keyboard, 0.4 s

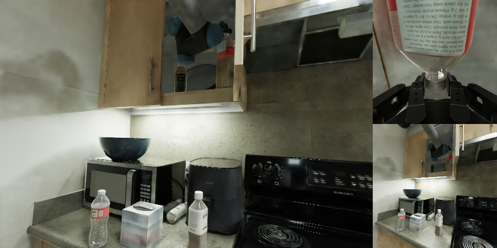R 181 -534 861, 87 -20 45, -46 1 89, 30. Camera 412, 0 -8 100, 100 -3 0

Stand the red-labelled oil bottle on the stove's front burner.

> a64 r1 s35 x30
